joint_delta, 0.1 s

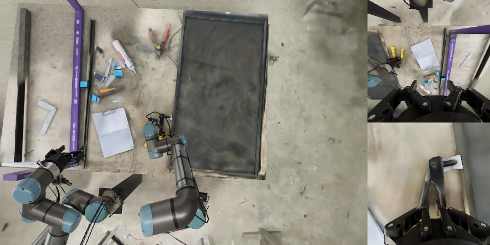R joints 107 -67 114 -137 -90 -152, 473 0 14, 0 0 -100, -19 -98 0, 22. L joints 71 -127 113 -102 -82 -16, 368 337 423, 47 0 -88, 1 100 1, 88. Camera 432 -188 1393, 8 0 -100, 5 -100 0

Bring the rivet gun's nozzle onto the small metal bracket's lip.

R498498501501500498485
